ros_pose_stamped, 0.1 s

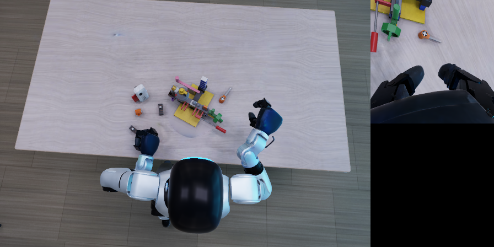R 281 -227 188, 55 26 -80, 81 -38 44, 21, tips -16 76 127, -15 103 125, -51 51 54. L 196 228 29, 47 67 -57, 82 -58 0, 36, tips 4 60 127, 4 104 133, 43 43 56. Camera 31 27 996, 23 1 -97, 3 -100 0
right_pose: {position: {x: 0.2808, y: -0.2265, z: 0.1882}, orientation: {x: 0.770, y: 0.552, z: 0.315, w: 0.058}}
right_gripper: {position: 0.0205}
right_thumb: {thumb_x: -0.0164, thumb_y: 0.0756, thumb_z: 0.1266}
right_index: {index_x: -0.0151, index_y: 0.1030, index_z: 0.1245}
right_middle: {middle_x: -0.0513, middle_y: 0.0509, middle_z: 0.0535}
left_pose: {position: {x: 0.1958, y: 0.2277, z: 0.0285}, orientation: {x: -0.787, y: -0.408, z: -0.411, w: 0.212}}
left_gripper: {position: 0.0355}
left_thumb: {thumb_x: 0.0038, thumb_y: 0.0601, thumb_z: 0.1273}
left_index: {index_x: 0.0045, index_y: 0.1039, index_z: 0.1329}
left_middle: {middle_x: 0.0427, middle_y: 0.0425, middle_z: 0.0564}

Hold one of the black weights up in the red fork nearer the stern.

right_pose: {position: {x: 0.2808, y: -0.2276, z: 0.1880}, orientation: {x: 0.772, y: 0.550, z: 0.313, w: 0.060}}
right_gripper: {position: 0.0273}
right_thumb: {thumb_x: -0.0163, thumb_y: 0.0764, thumb_z: 0.1264}
right_index: {index_x: -0.0150, index_y: 0.1026, index_z: 0.1245}
right_middle: {middle_x: -0.0513, middle_y: 0.0509, middle_z: 0.0534}
left_pose: {position: {x: 0.1897, y: 0.2226, z: 0.0257}, orientation: {x: -0.794, y: -0.402, z: -0.406, w: 0.207}}
left_gripper: {position: 0.0400}
left_thumb: {thumb_x: 0.0036, thumb_y: 0.0606, thumb_z: 0.1272}
left_index: {index_x: 0.0044, index_y: 0.1036, index_z: 0.1329}
left_middle: {middle_x: 0.0427, middle_y: 0.0425, middle_z: 0.0563}
